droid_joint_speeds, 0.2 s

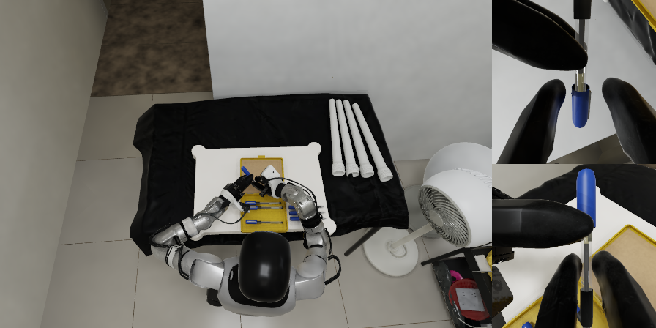R joints -51 -21 14 -15 34 76 25, 336 29 197, 43 77 -47, 85 -52 -7, 7. L joints -30 60 -48 -24 65 16 -5, 346 57 205, 81 -59 -3, 31 47 -83, 28. Camera -119 39 1155, 48 3 -88, 10 -100 2

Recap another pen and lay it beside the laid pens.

[-0.02, -0.20, 0.07, 0.03, -0.02, -0.09, 0.16, 1.00, 0.35, 0.38, 0.16, -0.46, -0.21, 0.11, -0.06, 0.58]
